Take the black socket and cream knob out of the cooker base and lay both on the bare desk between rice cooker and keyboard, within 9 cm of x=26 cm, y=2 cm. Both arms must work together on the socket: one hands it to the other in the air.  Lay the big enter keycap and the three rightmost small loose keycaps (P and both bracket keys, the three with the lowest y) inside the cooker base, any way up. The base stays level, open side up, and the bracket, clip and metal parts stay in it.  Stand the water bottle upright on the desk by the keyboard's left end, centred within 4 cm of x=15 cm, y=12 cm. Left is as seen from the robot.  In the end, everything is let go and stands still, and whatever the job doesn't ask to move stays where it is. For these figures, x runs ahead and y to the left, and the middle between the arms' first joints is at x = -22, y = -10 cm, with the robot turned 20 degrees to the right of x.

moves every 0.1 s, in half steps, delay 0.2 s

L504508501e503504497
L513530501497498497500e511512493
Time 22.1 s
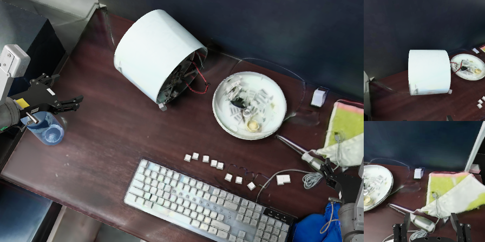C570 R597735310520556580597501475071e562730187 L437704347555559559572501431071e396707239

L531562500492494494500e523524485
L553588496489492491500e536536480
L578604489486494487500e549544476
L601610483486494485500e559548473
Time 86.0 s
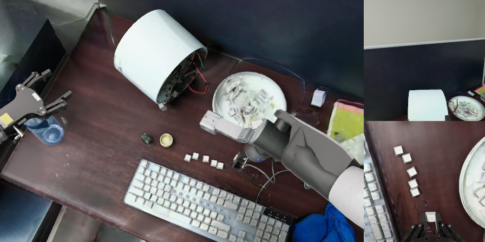C570 R539760322488599512560498580015e590656260 L435692344571512569570501428065e389690217

R528496540506524507490e500500500
R538492554508528506490
R531494543507522504490
R530498542507524504490
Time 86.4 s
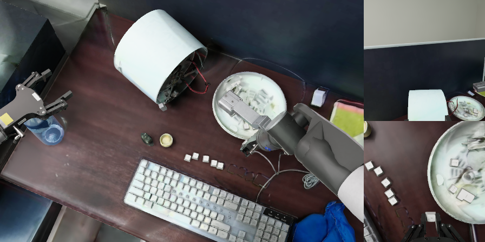C570 R545759332486597520575497566015e592658258 L435692344571512569570501428065e389690217

R533500551508530508490
R530500542506524507490
R528508540506524507490
R531512552508528508490
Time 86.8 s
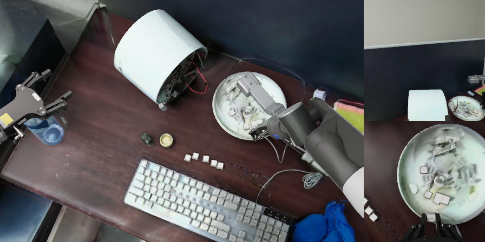C570 R552758341487595528586497551015e593661258 L435692344571512569570501428065e389690217

R526510541508522506490
R522522535505518505490
R524532543505520505490
R525546537503514503490
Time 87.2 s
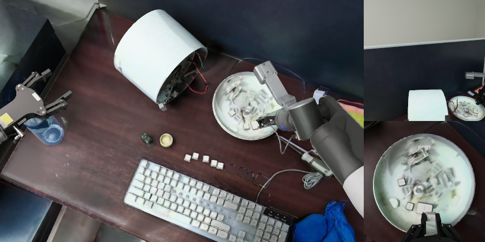C570 R558759350488593535593499536015e592666258 L435692344571512569570501428065e389690217

R513550525
R507540511
R501528504
R498514501500500500514
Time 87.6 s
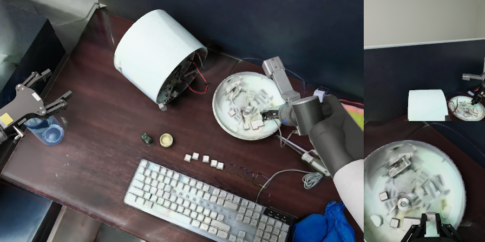C570 R562766357489592538596500529015e587672261 L435692344571512569570501428065e389690217

R498508499500500500511
R500504500500500500509
R498502499
hold
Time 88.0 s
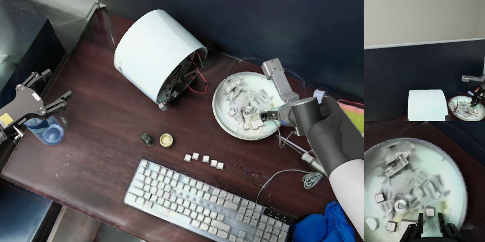C570 R562769357489592538596500529025e585673261 L435692344571512569570501428065e389690217

hold
R502484491
R504464482
R509426473
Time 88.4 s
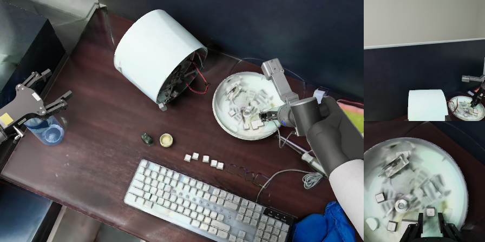C570 R562769357489592537596500529025e587672261 L435692344571512569570501428065e389690217

R510402462
R511412470
R509434479
R503468489
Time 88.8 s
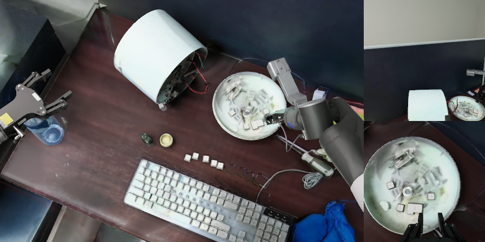C570 R563755350489592537596500529025e595665256 L435692344571512569570501428065e389690217

R501486498
hold
hold
hold
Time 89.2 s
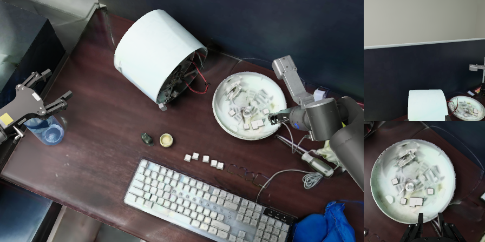C570 R564749348489592537596500529025e599662253 L435692344571512569570501428065e389690217

L462526496494496510500e504502493
L372584479478488527500e513508480
L295626454461478533500e521512469
L314602449465474522500e517510472
L410542473486484508500e510504485
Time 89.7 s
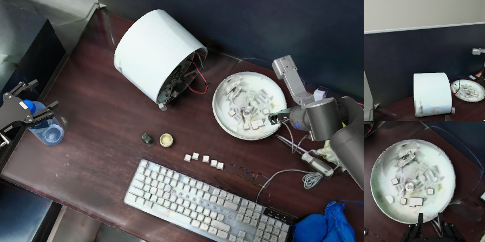C570 R564749348489592537596500529025e599662253 L420704341566529569572502430065e390691215

L478508494
hold
hold
hold
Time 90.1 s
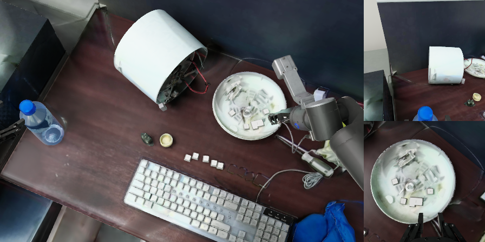C570 R564749348489592537596500529025e599662253 L403713336558540571578500437065e393692212

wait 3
L502502501
L503504503
L508512508
L512516513
L512518515e491494511
L513518517e491492511
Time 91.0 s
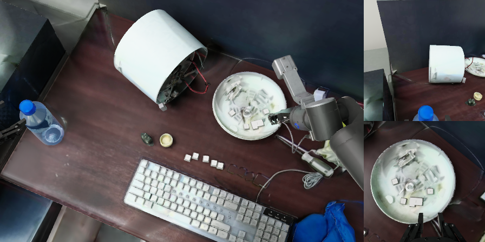C570 R564749348489592537596500529025e599662253 L403714337557541571578501437065e392692212

L512522513
L512520515
L512516515
L514514515
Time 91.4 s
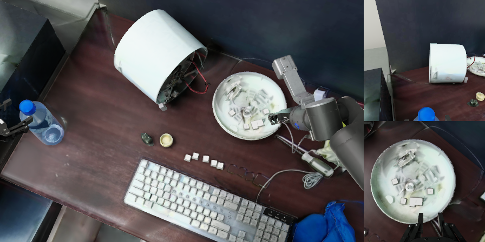C570 R564749348489592537596500529025e599662253 L405718340557541571578501437065e391691214

L509508510
L509508510
L508510512
L508508508
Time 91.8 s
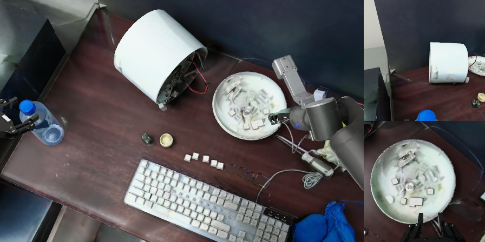C570 R564749348489592537596500529025e599662253 L407721342557541571578500437065e391692216

L505504505
L504504505
L504502505499500498460
L503500503499500498460
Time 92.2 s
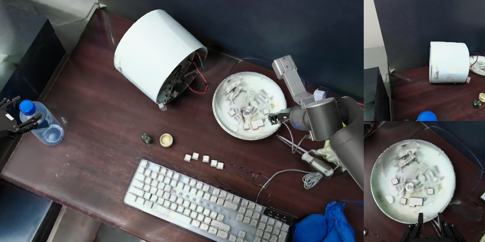C570 R564749348489592537596500529025e599662253 L408722343557541571578500437065e391693217

L502498501500500500460
L502498501500500500465
L502498501500500500467
L501498502500500500467
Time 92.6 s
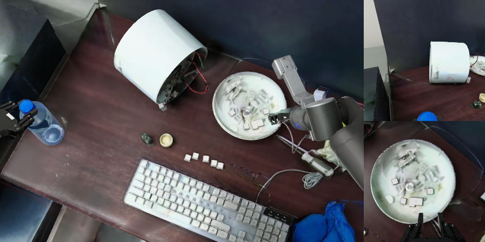C570 R564749348489592537596500529025e599662253 L409723344557541571578500437033e391693217

L501498502500500500467
L506484498
L511472495
L517460493
L517454493
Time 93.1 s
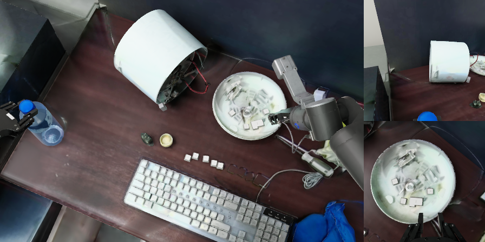C570 R564749348489592537596500529025e599662253 L409722343557542571578500437033e391693217

L512468497
L506484500
L502492501
L502492501
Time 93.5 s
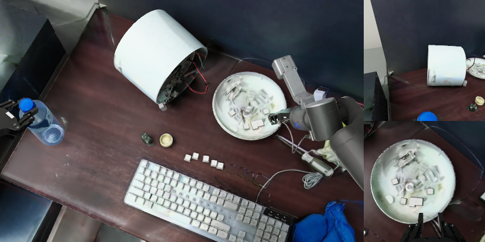C570 R564749348489592537596500529025e599662253 L411717342557542571578500437033e391692215

L502492501
L502492501
L502492501
L502492501
L502494501
L502496501
hold
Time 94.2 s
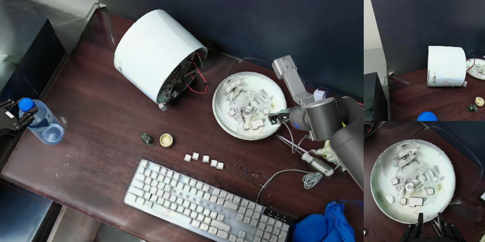C570 R564749348489592537596500529025e599662253 L411716342557541571578500437033e391691215

hold
L525498491502510501490e495488497
L584500465504530505490e481456493
L653510423500554508490e467418492
L686520385495566504490e463398500
L672524370491562496490e469402506
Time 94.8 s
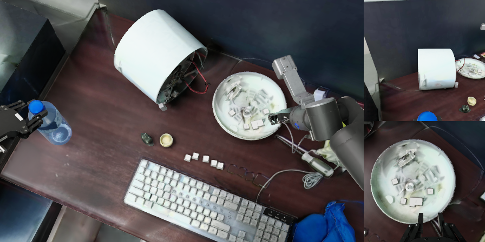C570 R564749348489592537596500529025e599662253 L426715336569540560565505424033e388684215

L613520399491540496490e481432507
L546514450493516498490e493468504
L509508487
L500504500
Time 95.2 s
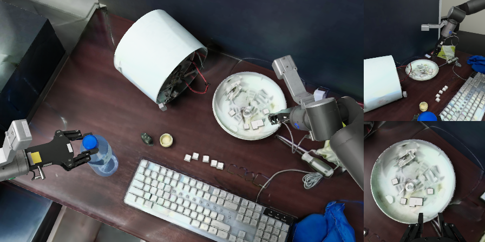C570 R564749348489592537596500529025e599662253 L450717318584540537540501408033e384671215

hold
L498504499
L498504499
L498504499
L498504499
L498504499
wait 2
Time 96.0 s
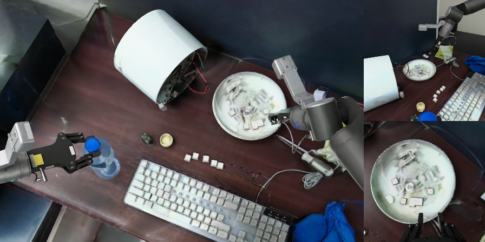C570 R564749348489592537596500529025e599662253 L451718317584540536539500408033e383670215

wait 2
L502502499
L504506499
L505510496e511538489
L509514495e517548485
L510508499
L510510499
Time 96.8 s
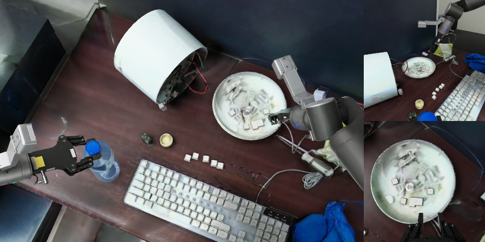C570 R564749348489592537596500529025e599662253 L451720316584541535539499408033e384673214

L506510498
L502506501e511528495
L501502502502500501527e509526495
L501496504502500499527
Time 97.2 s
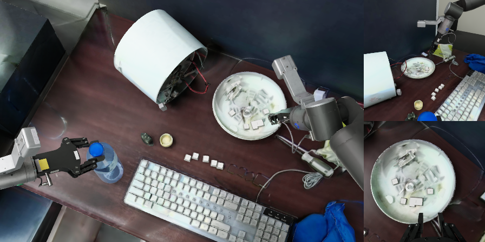C570 R564749348489592537596500529025e599662253 L452722316584541535539499408033e386677213

L501500502500500500524
L500502500500500500507
hold
L498504501
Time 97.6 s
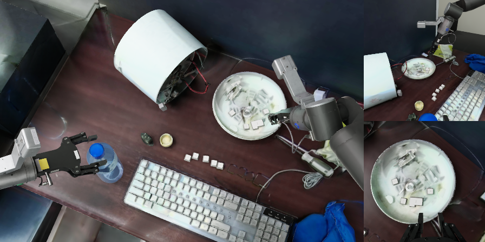C570 R564749348489592537596500529025e599662253 L453722316584540536539500408058e387679213

L498506501
L491492496
L486480494
L470456488
L460440482
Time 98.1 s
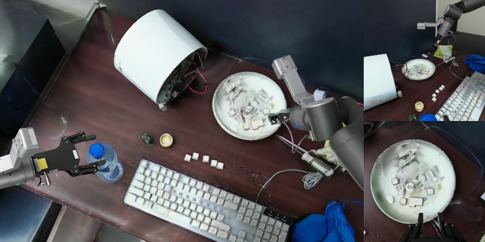C570 R564749348489592537596500529025e599662253 L452720316585539536539500408059e387679212

L463450487
L475466490e508500485
L488486493e504506493
L496496499
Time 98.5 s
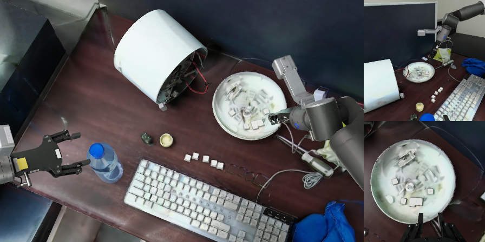C570 R564749348489592537596500529025e599662253 L445710313585539536539500408059e388677208

hold
hold
hold
hold
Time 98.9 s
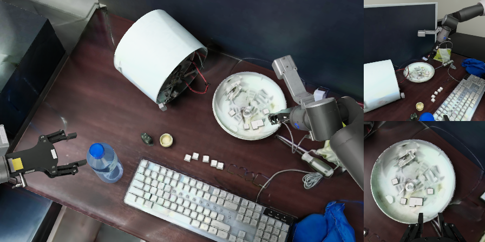C570 R564749348489592537596500529025e599662253 L444708313584540536539500408059e389677207

hold
hold
hold
hold
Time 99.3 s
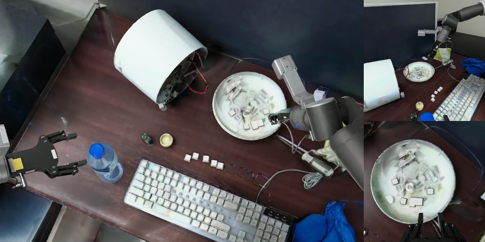C570 R564749348489592537596500529025e599662253 L444708313584540536539500408059e389677207

hold
hold
hold
hold
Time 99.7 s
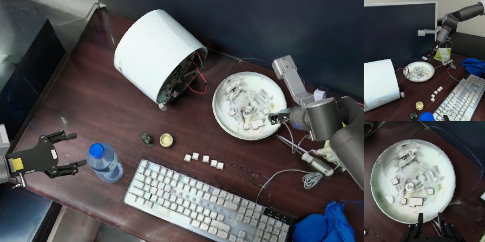C570 R564749348489592537596500529025e599662253 L444708313584540536539500408059e389677207

hold
hold
hold
hold
